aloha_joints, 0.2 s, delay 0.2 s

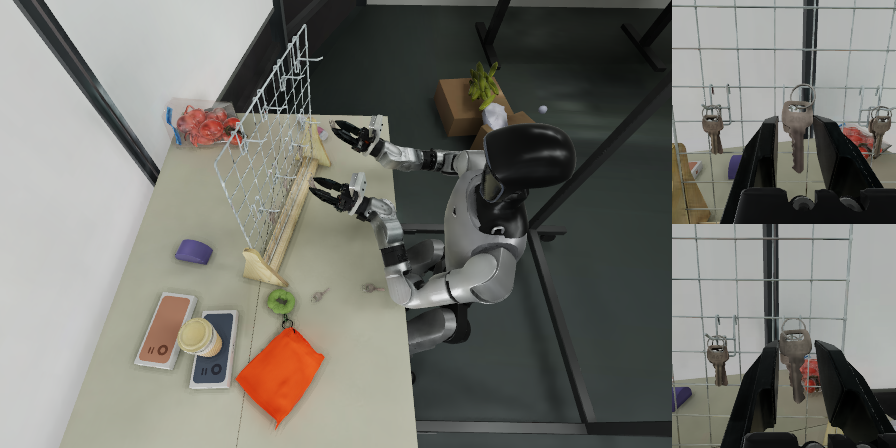R joints -5 -43 -1 -17 38 -12 -23, 348 -264 253, 90 -14 42, -15 -99 0, 24. L joints -52 6 -48 -2 -21 12 56, 376 -65 257, 93 -16 33, -16 -99 -1, 24. Camera 276 420 885, 6 -52 -85, -99 -11 0
[-0.913, 0.104, -0.846, -0.039, -0.374, 0.218, 0.984, 0.29, -0.082, -0.753, -0.026, -0.296, 0.662, -0.205, -0.398, 0.29]

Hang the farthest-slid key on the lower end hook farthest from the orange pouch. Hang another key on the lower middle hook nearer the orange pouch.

[-0.932, 0.085, -0.838, 0.072, -0.367, 0.143, 0.951, 0.24, -0.140, -0.733, -0.008, -0.218, 0.650, -0.219, -0.374, 0.23]
